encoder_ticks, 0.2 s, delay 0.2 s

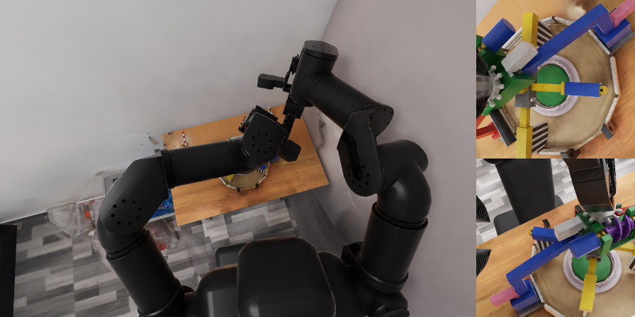R joints 40 -177 -19 -71 -95 39 95, 438 -133 219, -49 26 -83, 75 -36 -56, 24. L joints -129 11 -109 -104 25 48 -83, 433 5 200, 16 23 -96, -81 58 0, 17. Camera 163 52 908, 31 -4 -95, -15 -99 -1
2499,36,1837,1242,972,2489,3127,24,576,2173,808,864,2334,2599,1103,17

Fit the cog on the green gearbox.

2499,36,1837,1242,972,2489,3127,24,580,2164,804,870,2336,2611,1101,0
